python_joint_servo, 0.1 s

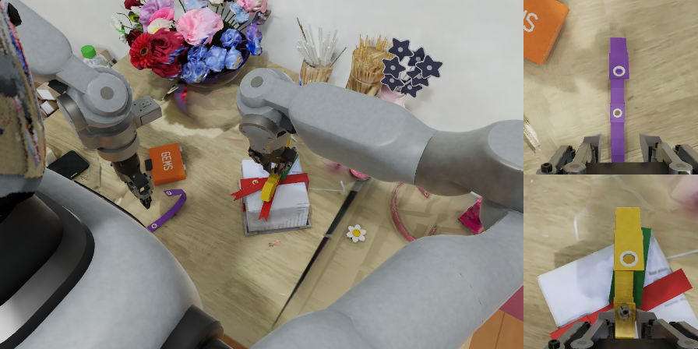R joints 23 70 -73 103 156 -17 71, 450 25 140, 26 7 -96, 22 -97 -1, 19. L joints 111 41 -44 -135 -150 25 -39, 251 236 117, 0 0 -100, -28 -96 0, 35. Camera -14 -225 848, 50 31 -81, 52 -85 0
right.servo_j([0.408, 1.226, -1.281, 1.795, 2.726, -0.290, 1.241])
right.gripper.move(0.019)
left.servo_j([1.938, 0.721, -0.766, -2.351, -2.623, 0.439, -0.672])
left.gripper.move(0.035)

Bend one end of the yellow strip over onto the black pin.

right.gripper.move(0.032)
